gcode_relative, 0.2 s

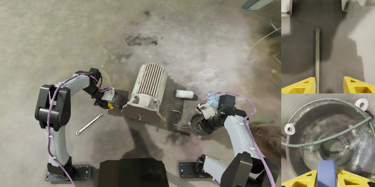R 204 -353 70, 15 9 -98, 40 -92 -3, 14. L 337 121 34, -26 -62 -74, -94 33 5, 25. Camera -26 -16 886, 45 -2 -89, -2 -100 1

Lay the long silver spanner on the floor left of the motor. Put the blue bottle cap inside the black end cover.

T1 G91 G1 X2.3 Y0.5 Z-6.6 A0.0 B0.0 C0.0 S8.0
T2 G91 G1 X-2.0 Y-6.5 Z-7.1 A0.2 B0.0 C0.2 S25.1
